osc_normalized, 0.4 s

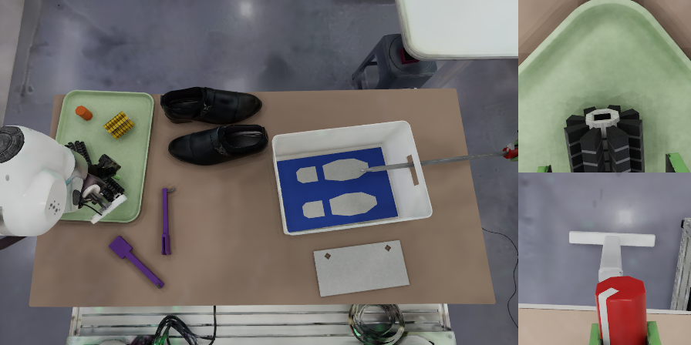R 526 -641 107, 0 4 -100, -99 -11 0, 29. L 462 398 44, 0 0 -100, -75 66 0, 70. Camera 305 3 847, 23 -1 -97, -2 -100 0

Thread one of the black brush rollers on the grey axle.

[-0.018, 0.244, 0.006, -0.002, 0.001, -0.001, 1.00, -0.001, -0.001, -0.130, 0.000, 0.000, 0.000, -0.70]
